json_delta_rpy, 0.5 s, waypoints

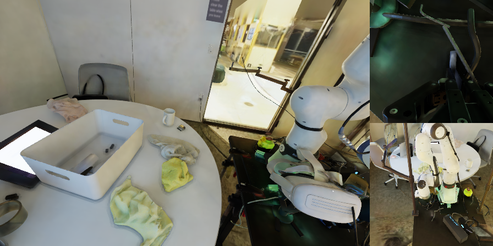R -109 191 73, 32 -13 -94, -75 -63 -17, 8. Camera 454 548 594, 5 -85 -53, -98 -15 14

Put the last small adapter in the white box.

{"arm": {"position": {"x": 2.5, "y": -21.3, "z": 157.1}, "rotation": {"roll": 5.5, "pitch": -5.4, "yaw": -10.3}, "grip": 0.00}}
